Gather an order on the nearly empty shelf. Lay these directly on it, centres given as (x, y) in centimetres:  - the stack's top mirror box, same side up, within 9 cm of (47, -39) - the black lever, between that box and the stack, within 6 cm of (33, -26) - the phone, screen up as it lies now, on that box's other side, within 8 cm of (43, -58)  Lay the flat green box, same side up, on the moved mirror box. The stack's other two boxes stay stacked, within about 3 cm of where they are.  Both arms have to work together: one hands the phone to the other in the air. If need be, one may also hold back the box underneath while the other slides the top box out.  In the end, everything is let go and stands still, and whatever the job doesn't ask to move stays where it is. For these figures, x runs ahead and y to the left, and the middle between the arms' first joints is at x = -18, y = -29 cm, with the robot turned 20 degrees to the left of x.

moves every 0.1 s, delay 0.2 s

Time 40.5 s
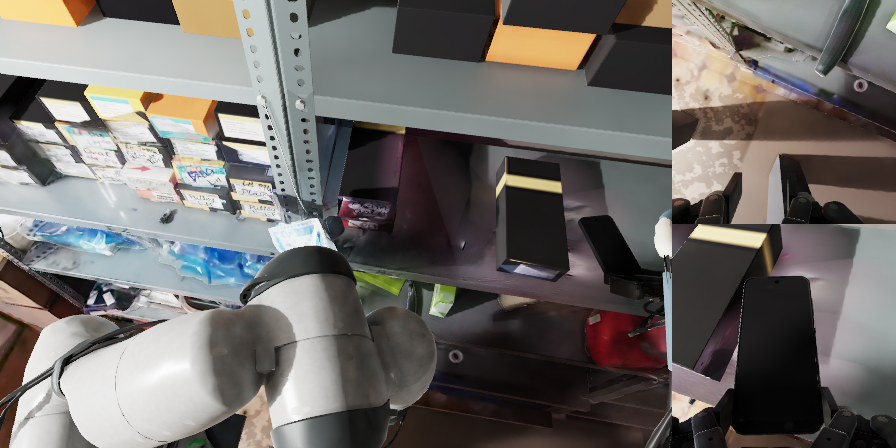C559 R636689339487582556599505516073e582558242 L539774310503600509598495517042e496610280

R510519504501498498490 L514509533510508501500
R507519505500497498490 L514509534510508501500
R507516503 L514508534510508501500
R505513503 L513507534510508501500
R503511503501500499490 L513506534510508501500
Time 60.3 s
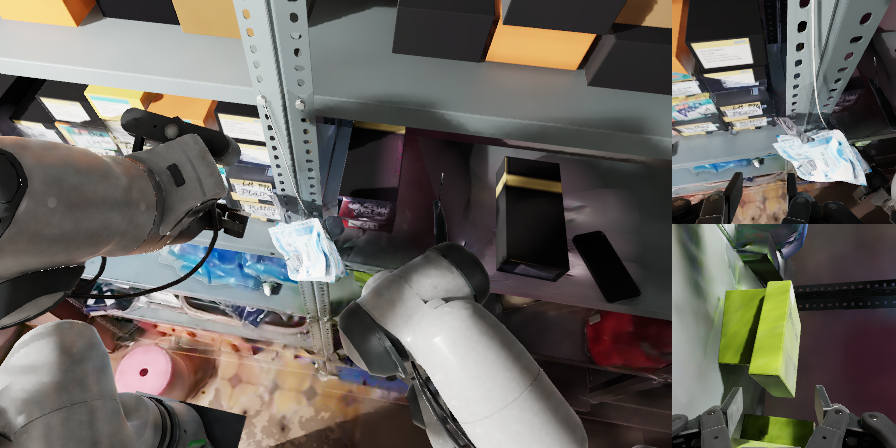C559 R543769356480518596496402518065e524641303 L462626333518583552594501467041e352605239

R507501504504497500500e485520484 Le498500506
R500502500503496500500 Le498500506
R498502497
R503498501
R503497503
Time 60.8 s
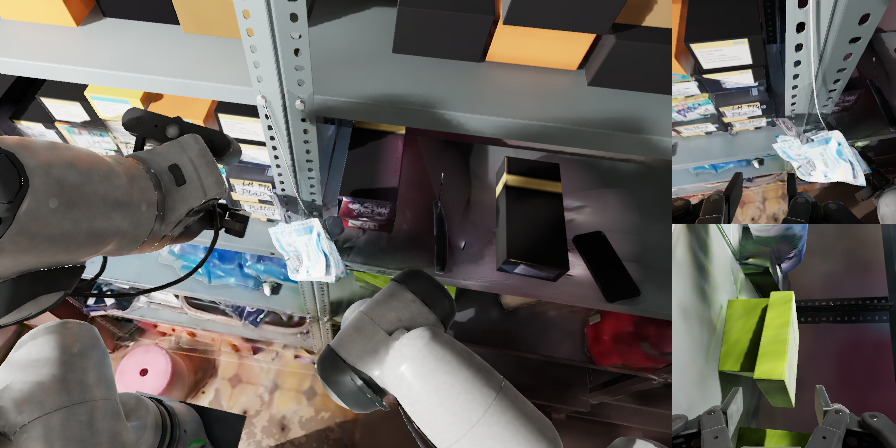C559 R544770355474514595496401514065e518649297 L462626333518584552594501467041e352605240

hold
hold
hold
hold
hold
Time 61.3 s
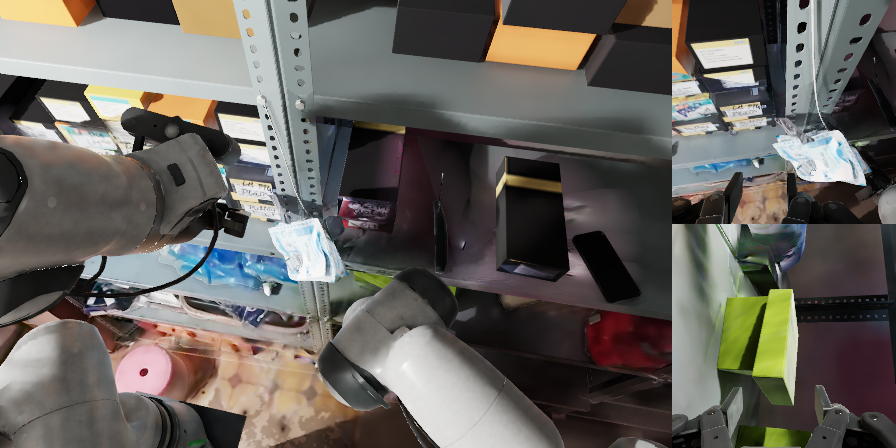C559 R545770356475514596496401513065e518649297 L462626333518584552594501467041e352605240

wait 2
R498504508503501501500
R496508516506500502500
R494513527509500502500e502533494
R495515529509500502500e502535492
R493510522507500502500
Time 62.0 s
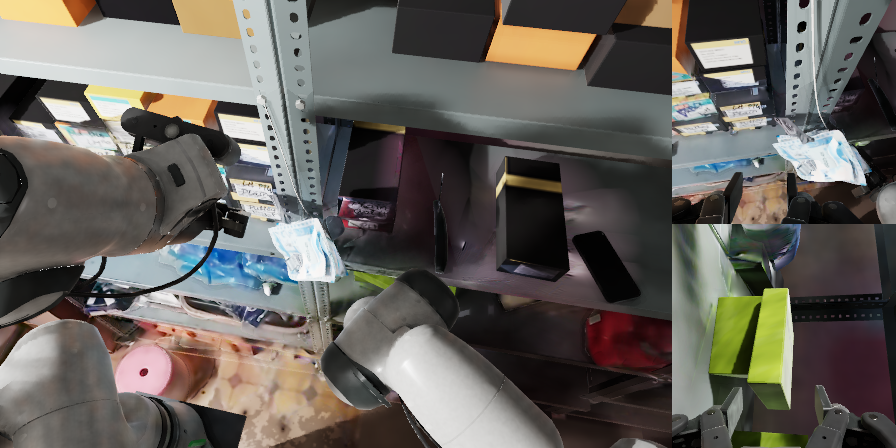C559 R544771362475506597498400506065e519653297 L462626333518583552594501467041e352606240

R493506517
R497501516
R497501514
R497502509
R498502505e496503495
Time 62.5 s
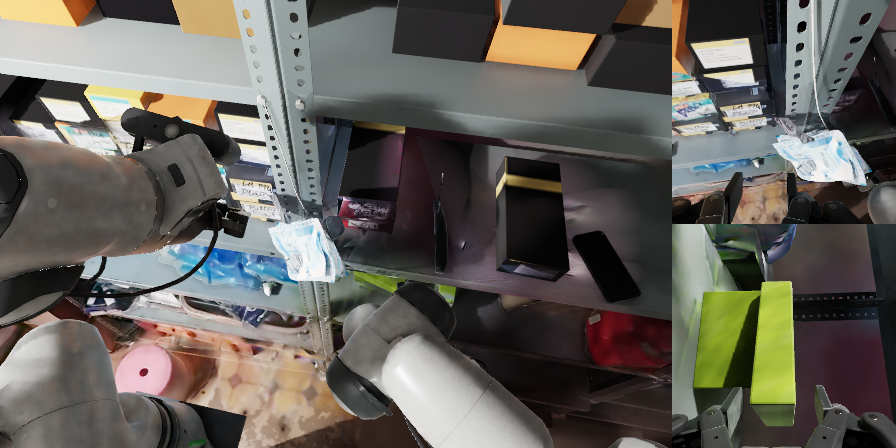C559 R541774372476500597500400500065e520660296 L462626333518583552594501467041e352606240

R498501504500499500460e495504494
R498501502500499500460
R499501499500499500460
R501501500500500501460
R500500501500500501460
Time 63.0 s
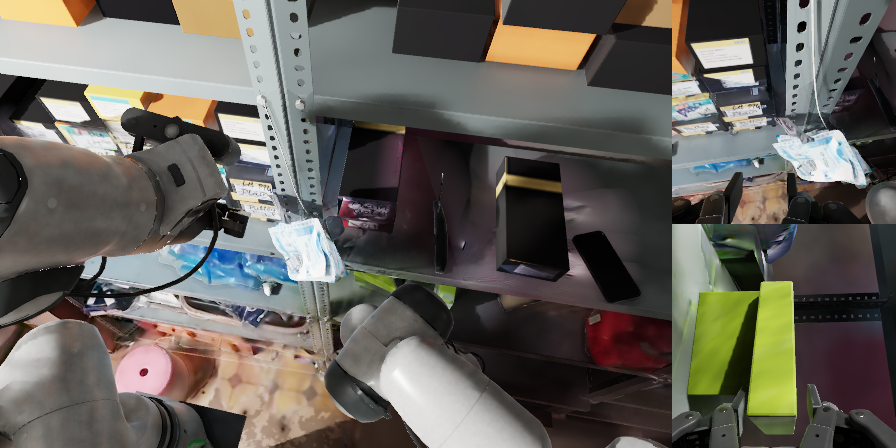C559 R540774373475500597500400500042e519660295 L462626333518583552594501467041e352606240

R499500501500500500463
R499495498500500500463
R499490496500500500463
R499485493
R498484493
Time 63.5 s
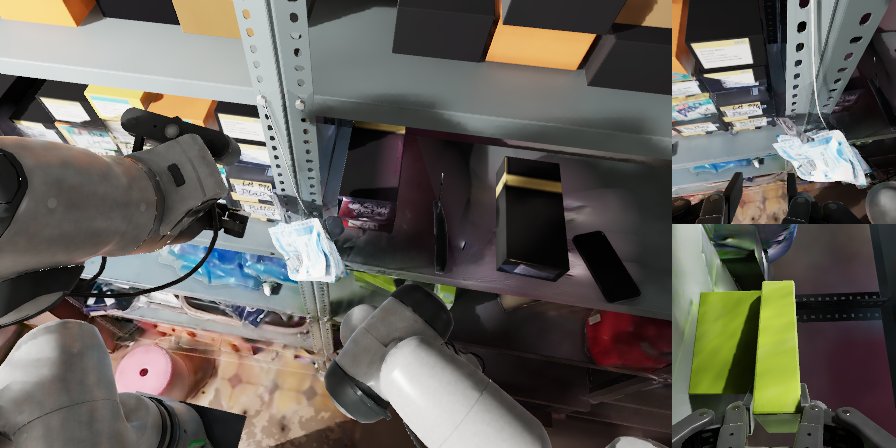C559 R541773372475500597500400500037e519660295 L462626333518583552594501467041e352606240

R499491495
R499496498
hold
hold
R497494494500502500490
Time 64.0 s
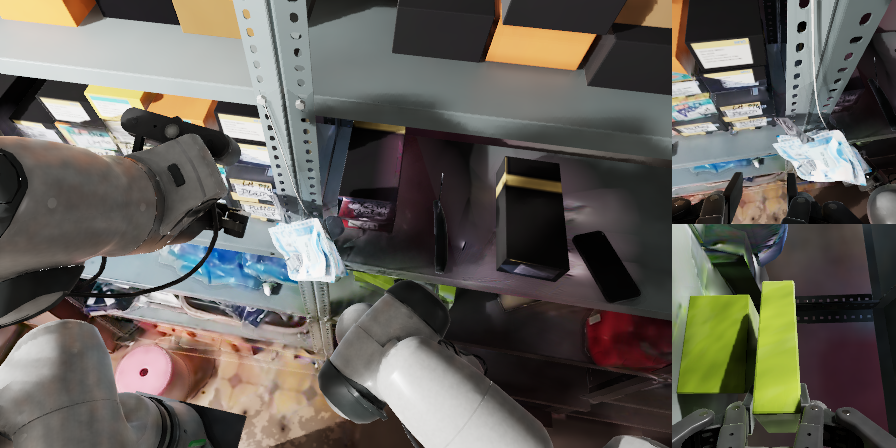C559 R540769371475500597500400500037e517654294 L462626333518583552594501467041e352606240

R495489488500505500490
R489478474499511499490
R485470464498515499490
R483465456498516499490
R485463456499515499490
R490465456499515499490
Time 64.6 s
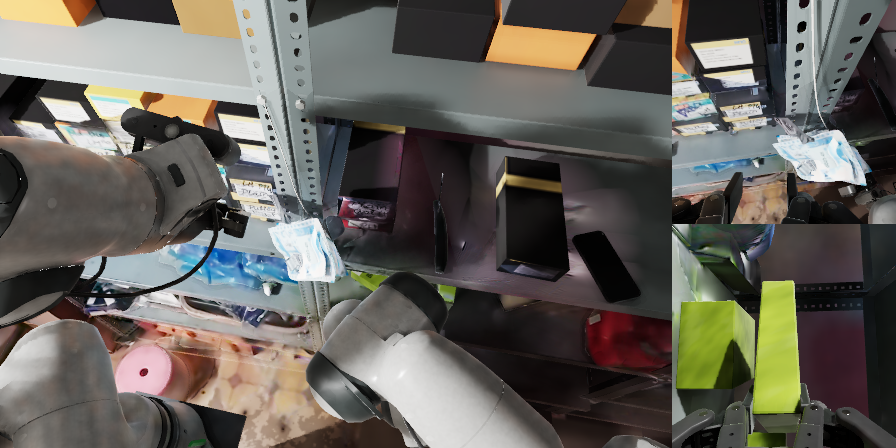C559 R535759357495503600499400503037e513641293 L462626333518583552594501467041e352606240

R491465455499515499490
R494464454499513498490
R498465454499512498490
R502465453499511499490
R502465454500511499490
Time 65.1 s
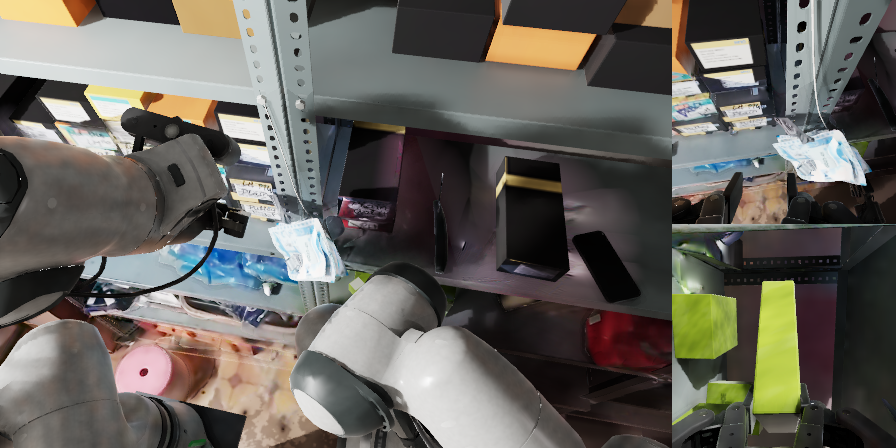C559 R531742334519505598498400505037e510622287 L462626333518583552594501467041e352606240

R503463455500510499490
R505463455500510499490
R509459459501511498490
R511456462502511498490
R514453472502511498490
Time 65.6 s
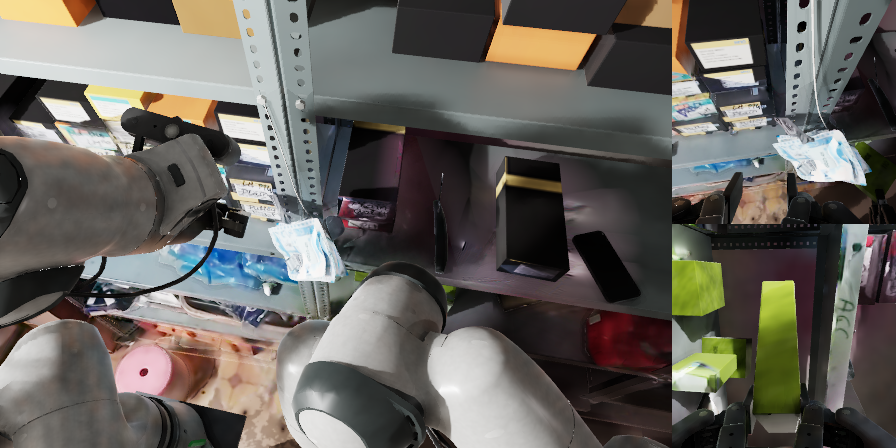C559 R534724311538504592497400506037e512607281 L462626333518583552594501467041e352606240

R517451480503510499490
R522448496504510498490e524455487
R524450506504510498490e528455486
R526454517504510499490
R528457524504510499490
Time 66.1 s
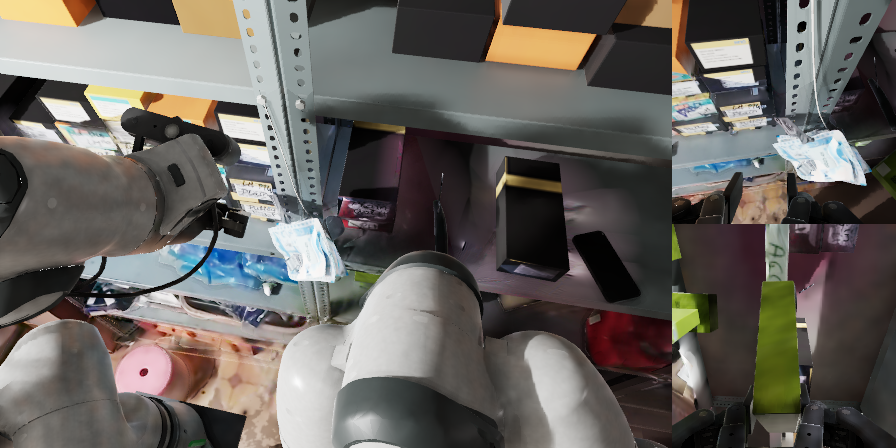C559 R543700303555497584494400500037e521590275 L462626333518583552594501467041e352606240

R532463530504509499490
R532467533503508499490
R528477530502507500490
R525484527501506501490
R523489524500505501490
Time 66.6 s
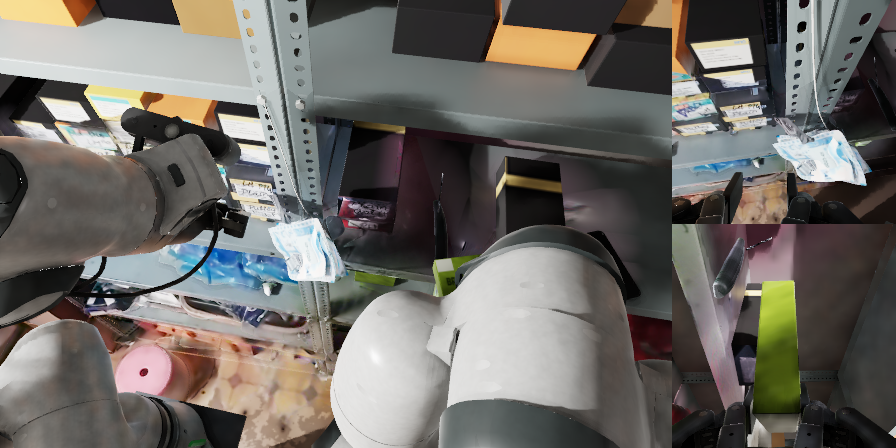C559 R559681317569491572493400495037e537574271 L462626333518583552594501467041e352606240

R515492516
R517494516500503501490
R520496518499504501490
R529494525499506501490
R518495519499503501490
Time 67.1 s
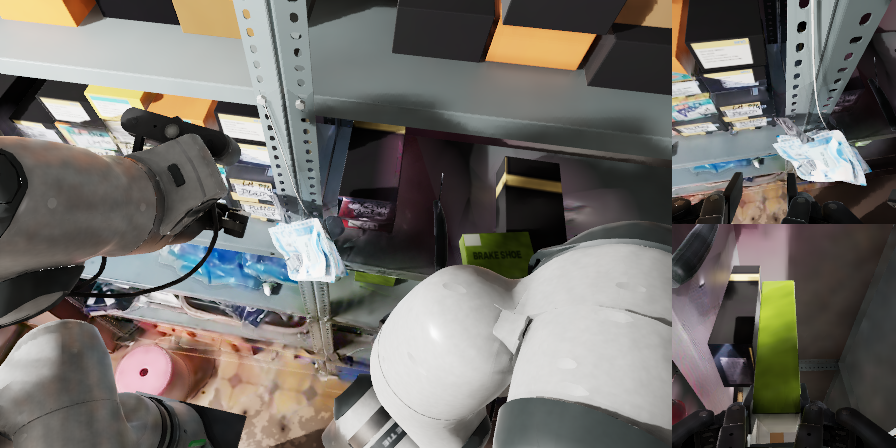C559 R569678326575493566494400495037e546568269 L462626333518583552594501467041e352606240

R515497515499502501490
R520499517499504502490
R529498524499506502490
R520499519499503502490
R511502512499501501490
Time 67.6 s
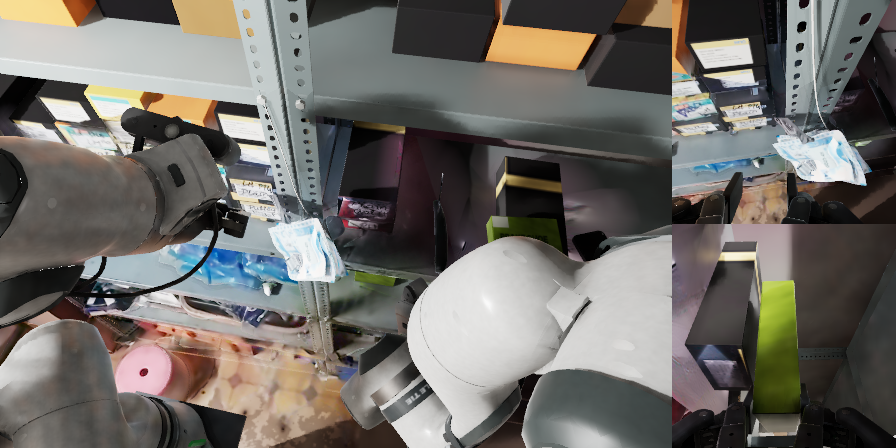C559 R582677336581496559497400498037e552566269 L462626333518583552594501467041e352606240

R510503509499501501490
R513504512499502501490
R511504512499502501490
R505502507
R502504504
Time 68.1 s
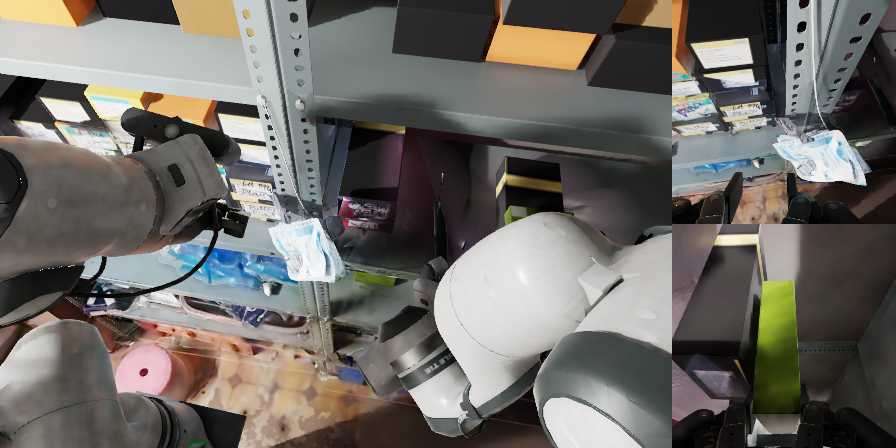C559 R588679341583499556500400500037e556567272 L462626333518583552594501467041e352606240

R501506503
R501507503
R501506503
R501503503
R500503502
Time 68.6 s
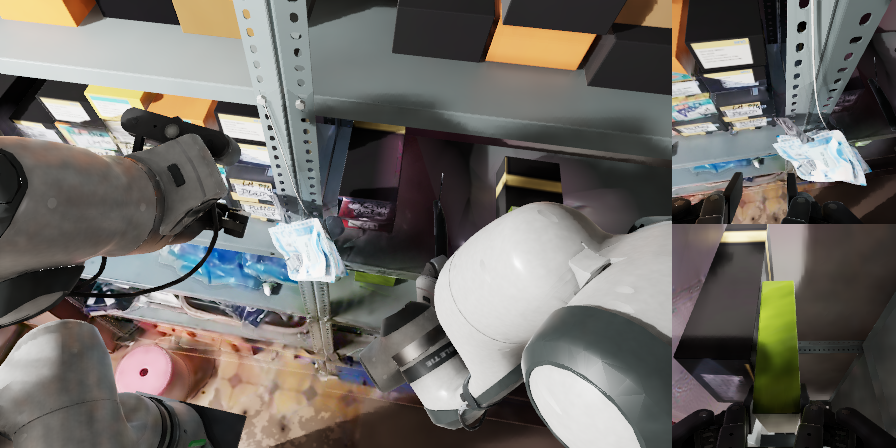C559 R589682342583500555500400500037e556568275 L462626333518583552594501467041e352606240

R500504502
R500504501
R500504501
R499503501
R499503501
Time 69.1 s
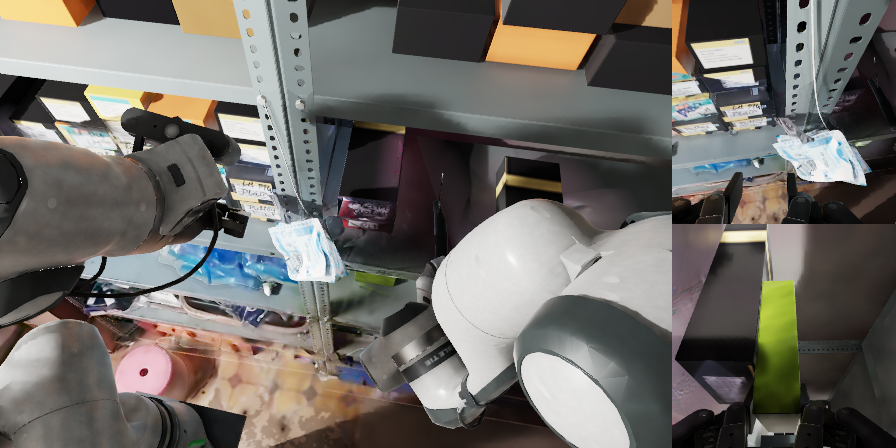C559 R590682342583499555499400499037e555569277 L462626333518583552594501467041e352606240

R499503501
R499503501
R499503501
R499503501
R499503501499500501523
R499503501499500501523
R499503501499500501523
R500500500500500500516
R495499496500500500507
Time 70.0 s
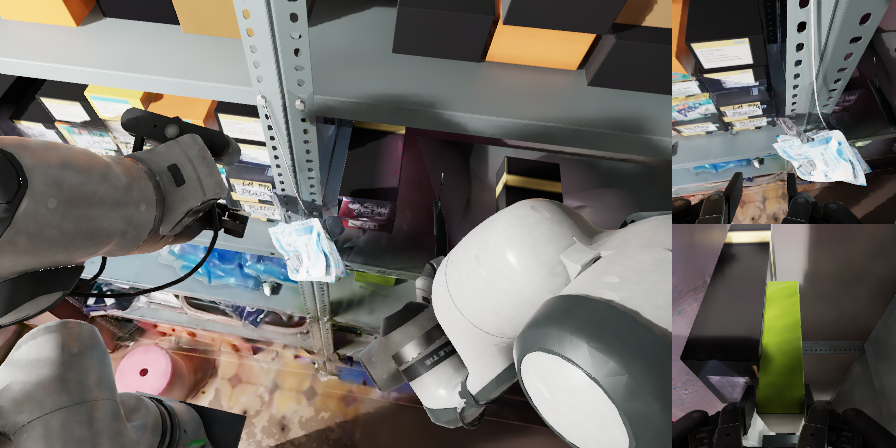C559 R589683342583500555500400500053e555569276 L462626333518583552594501467041e352606240

R490500493499500501500
R479499484498500503460
R472498478497499505460
R481496484498499503460
R498496484498499503460
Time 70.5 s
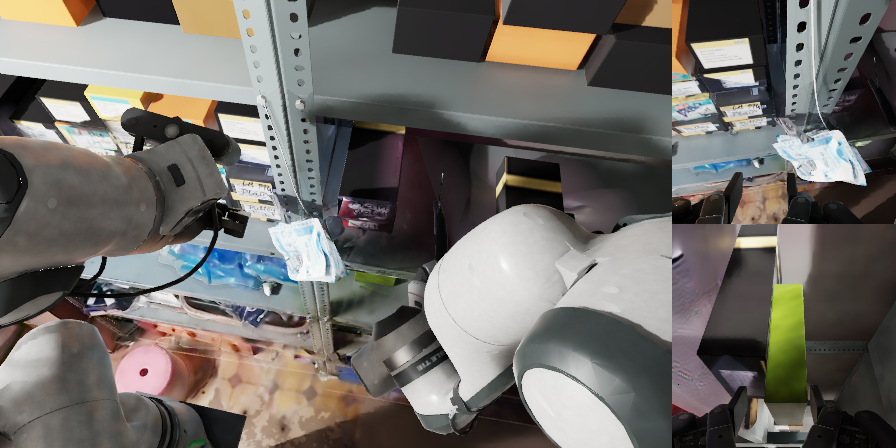C559 R582684338583505556504400503047e555568273 L462626333518583552594501467041e352606240

R510499483497500504468
R520497483497499505478
R529493488497499505488
R528498495497499504500
R524500504498499503500
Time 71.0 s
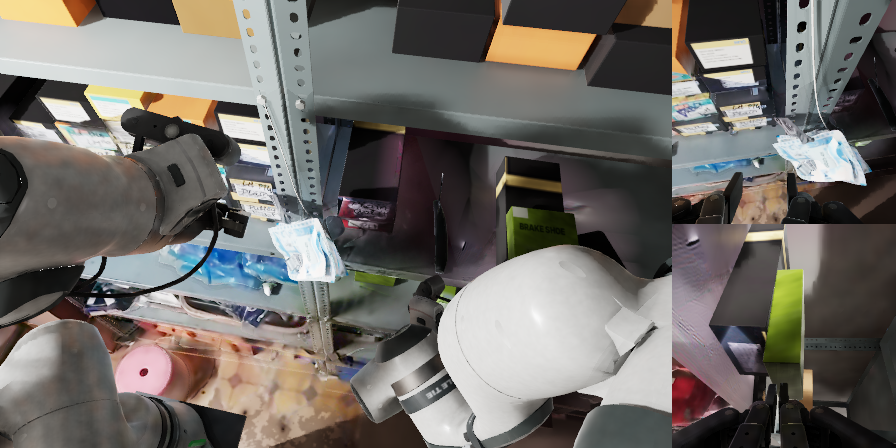C559 R587682330581512557510401507004e558562261 L462626333518583552594501467041e352606240

R522500510499499502500
R521501517
R513500521
R503499524
R503501526
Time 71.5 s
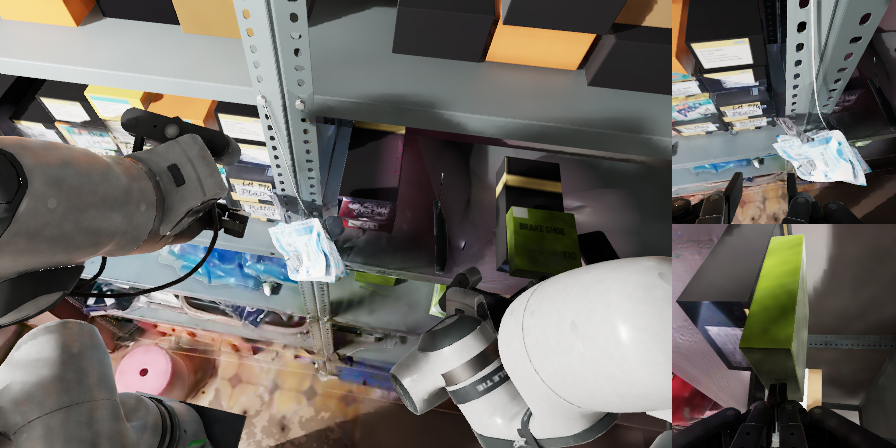C559 R598682336580516557513401509004e564560256 L462626333518583552594501467041e352606240

R503498521
R499495515
R489486499
R483479488
R477473477
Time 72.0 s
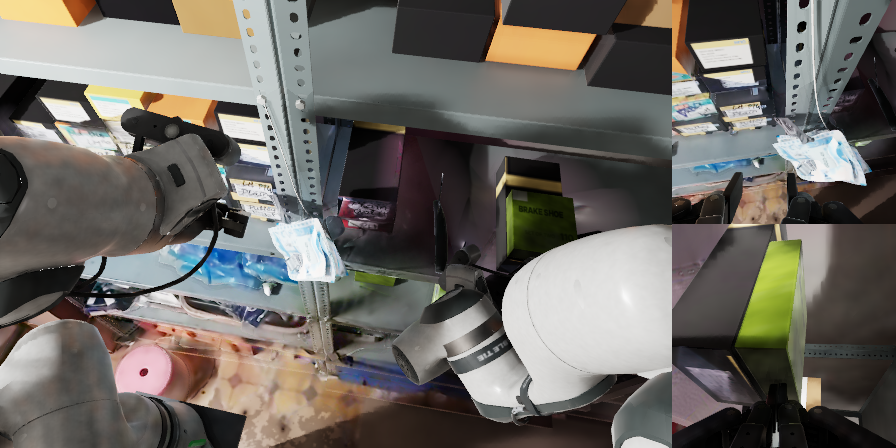C559 R598681344580516557513401510004e565560256 L462626333518583552594501467041e352606240

R478473473
R485481480499500501540
R490488486499500501540
R497495494500501500540
R498499497500500500533
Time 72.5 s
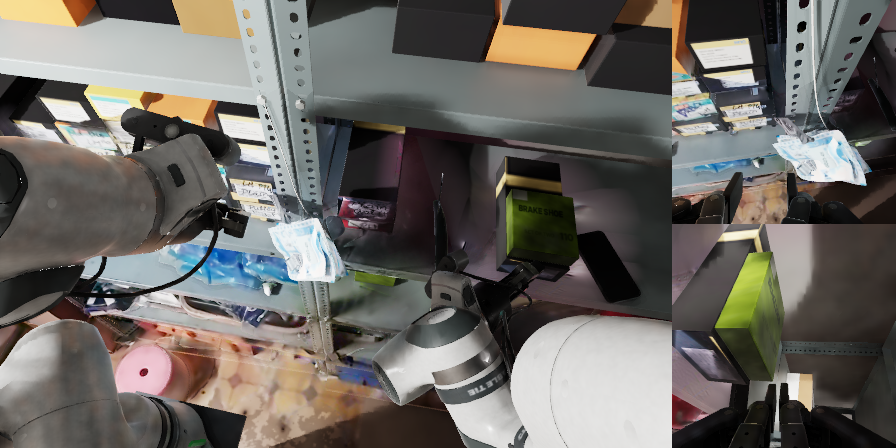C559 R589670335580517558514402510017e566557239 L462626333518583552594501467041e352606240

R499500499500500500523
R499500500500500500513
hold
hold
hold
